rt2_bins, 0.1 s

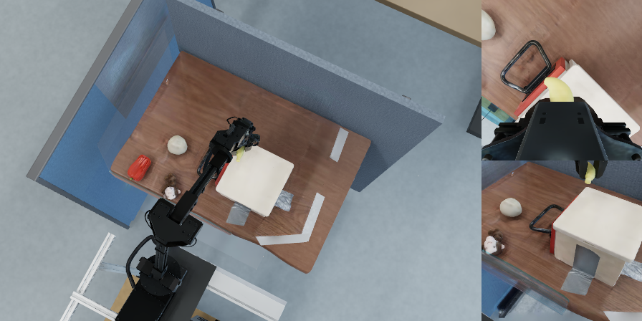R 358 -13 159, -1 0 -100, 73 -69 -1, 22. Camera 67 -189 1522, 19 11 -98, 50 -87 0

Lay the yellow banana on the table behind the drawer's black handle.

0 132 136 132 128 127 128 255
